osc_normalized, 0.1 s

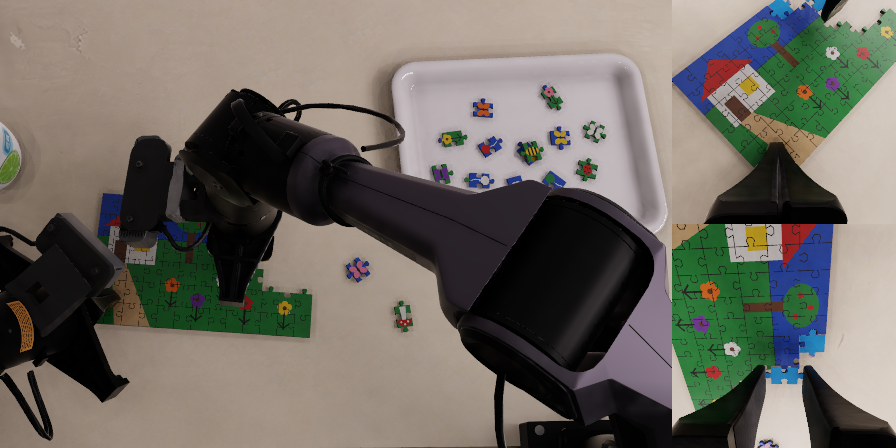R 217 15 29, 0 -3 -100, 100 -8 0, 28. L 148 137 15, 33 -41 -85, -74 -67 3, 0. Camera -6 4 836, 28 -9 -96, 2 -100 9

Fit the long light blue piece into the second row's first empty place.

[0.003, -0.005, -0.008, -0.002, -0.006, 0.003, 0.50, -0.001, 0.002, -0.002, 0.000, 0.000, 0.000, 1.00]
